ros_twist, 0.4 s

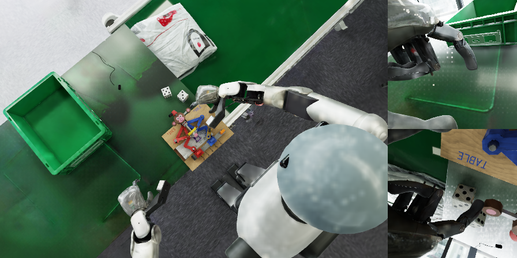R 449 -68 65, 2 24 -97, 76 62 17, 81, tips 98 81 102, 39 178 133, 15 103 70, -4 109 76, -20 105 68. L 354 358 149, 17 -17 -97, -98 1 -18, 56, tips 98 -97 97, 41 -161 135, 15 -102 70, -3 -112 70, -17 -107 70. Camera 246 168 1236, 14 -12 -98, -68 -73 -1

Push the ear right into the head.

right_twist: {linear: {x: -0.001, y: 0.002, z: 0.002}, angular: {x: 0.00, y: 0.00, z: 0.00}}
right_gripper: {position: 0.086}
right_thumb: {thumb_x: 0.000, thumb_y: 0.000, thumb_z: 0.000}
right_index: {index_x: 0.000, index_y: 0.000, index_z: 0.000}
right_middle: {middle_x: 0.000, middle_y: 0.000, middle_z: 0.000}
right_ring: {ring_x: 0.000, ring_y: 0.000, ring_z: 0.000}
right_little: {little_x: 0.000, little_y: 0.000, little_z: 0.000}
left_twist: {linear: {x: 0.000, y: 0.000, z: 0.000}, angular: {x: 0.00, y: 0.00, z: 0.00}}
left_gripper: {position: 0.060}
left_thumb: {thumb_x: 0.000, thumb_y: 0.000, thumb_z: 0.000}
left_index: {index_x: 0.000, index_y: 0.000, index_z: 0.000}
left_middle: {middle_x: 0.000, middle_y: 0.000, middle_z: 0.000}
left_ring: {ring_x: 0.000, ring_y: 0.000, ring_z: 0.000}
left_little: {little_x: 0.000, little_y: 0.000, little_z: 0.000}
